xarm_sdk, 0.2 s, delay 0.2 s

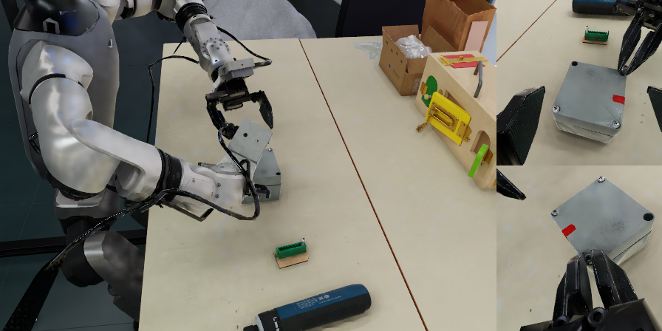R 260 -122 72, 22 79 -57, 96 -27 -1, 6. L 278 -43 111, 31 -87 -39, -94 -34 2, 78. Camera 224 -698 580, 6 76 -65, 100 -8 1
right.set_servo_cartesian([260.2, -122.5, 71.5, -178.6, -55.3, 73.1])
right.set_gripper_position(66)
left.set_servo_cartesian([278.3, -42.6, 110.8, 177.3, -67.0, -67.3])
left.set_gripper_position(834)

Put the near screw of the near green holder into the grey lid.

right.set_servo_cartesian([259.2, -122.5, 70.5, -178.6, -55.3, 73.1])
right.set_gripper_position(226)
left.set_servo_cartesian([278.4, -42.5, 110.6, 177.3, -66.9, -67.3])
left.set_gripper_position(841)
